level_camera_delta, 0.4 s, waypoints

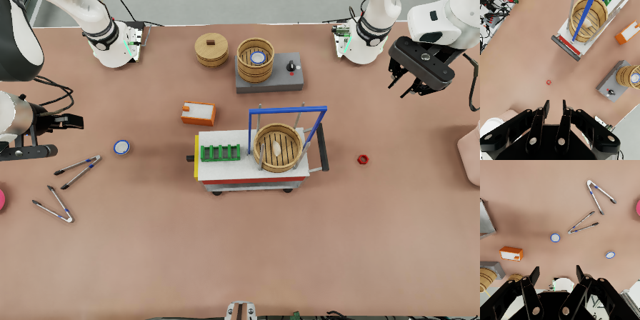R -497 648 344, -3 94 34, -100 0 -10, 84. L 382 556 394, -3 100 2, -65 -3 76, 34. Camera 933, -2 94 35, 100 2 0

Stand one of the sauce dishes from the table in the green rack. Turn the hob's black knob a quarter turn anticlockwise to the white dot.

R510600527513489504501 L454555585497560502501
